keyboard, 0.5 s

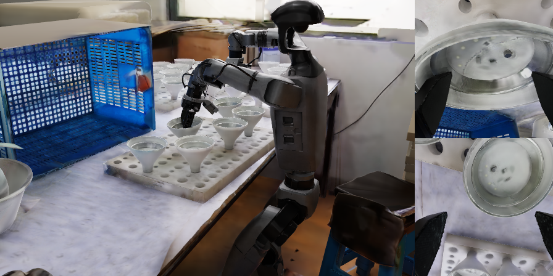R 105 397 1592, 1 100 0, -96 1 28, 81. L -77 475 1346, -30 95 -6, 13 -2 -99, 77. Camera 590, 0 36 93, 100 0 0

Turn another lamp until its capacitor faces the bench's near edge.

L> d1 r24 w1 q11 z4
